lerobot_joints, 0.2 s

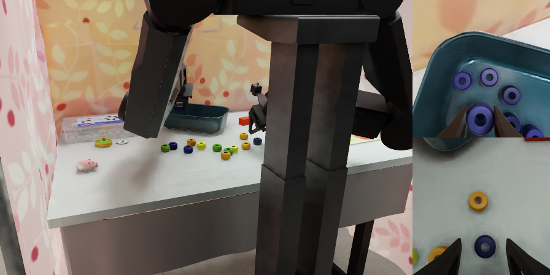R joints 0 30 48 -123 -10 -46 67, 301 -143 50, 60 9 -80, 16 -99 0, 46. L joints 38 -3 -35 69 22 7 -68, 574 26 70, 48 -23 -85, -41 -91 1, 26. Camera -578 382 391, 87 -35 -34, -37 -93 1
{"right_j1.pos": 0.2, "right_j2.pos": 30.1, "right_j3.pos": 48.3, "right_j4.pos": -123.4, "right_j5.pos": -9.5, "right_j6.pos": -46.4, "right_j7.pos": 66.6, "right_grip.pos": 46, "left_j1.pos": 38.0, "left_j2.pos": -2.5, "left_j3.pos": -34.7, "left_j4.pos": 69.4, "left_j5.pos": 22.0, "left_j6.pos": 6.6, "left_j7.pos": -68.1, "left_grip.pos": 26}

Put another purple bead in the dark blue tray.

{"right_j1.pos": 1.3, "right_j2.pos": 30.0, "right_j3.pos": 48.3, "right_j4.pos": -122.6, "right_j5.pos": -10.1, "right_j6.pos": -46.9, "right_j7.pos": 66.1, "right_grip.pos": 47, "left_j1.pos": 38.7, "left_j2.pos": -2.3, "left_j3.pos": -34.9, "left_j4.pos": 68.0, "left_j5.pos": 22.6, "left_j6.pos": 5.4, "left_j7.pos": -68.0, "left_grip.pos": 12}
